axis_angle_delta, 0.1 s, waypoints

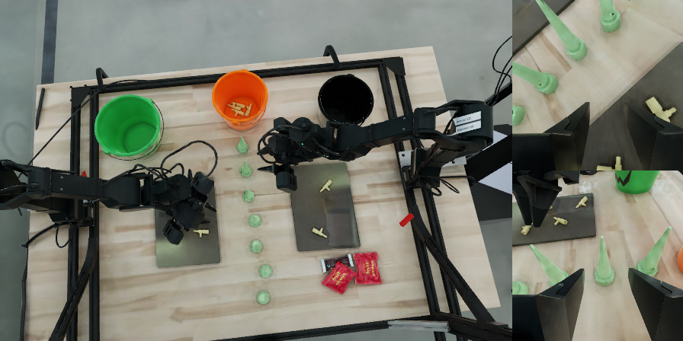R 77 -41 93, 3 82 -57, 99 -9 -7, 39. L -41 113 51, -23 -63 -74, -74 60 -29, 30. Camera -194 -6 1035, 25 -2 -97, -11 -99 -1

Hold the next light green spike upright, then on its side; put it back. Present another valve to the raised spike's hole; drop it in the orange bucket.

right position: -0.8 -0.1 -0.6; rotation: 0.79 -0.17 0.58 3.2; gripper: 4.0
left position: 0.2 1.5 0.0; rotation: 0.61 -0.34 -0.72 6.3; gripper: 3.0
